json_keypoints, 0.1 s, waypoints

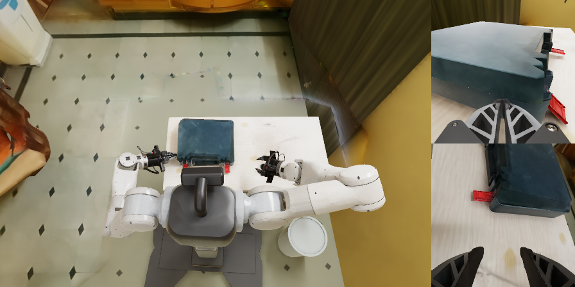R 283 -254 134, 43 53 -73, 89 -12 44, 42. L 380 165 40, 31 -89 -35, -94 -33 0, 0. Camera -199 -28 1311, 45 -1 -89, -1 -100 1
{"right": {"points": [231.3, -317.1, 222.1, 255.8, -250.1, 120.7, 311.2, -257.9, 148.0]}, "left": {"points": [342.7, 271.1, 82.0, 370.2, 161.6, 40.3, 389.1, 168.1, 40.3]}}

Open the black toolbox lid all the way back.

{"right": {"points": [232.0, -317.6, 222.0, 238.4, -247.6, 112.0, 329.5, -260.2, 156.9]}, "left": {"points": [342.1, 264.8, 107.4, 369.3, 155.1, 65.9, 388.2, 161.6, 65.9]}}
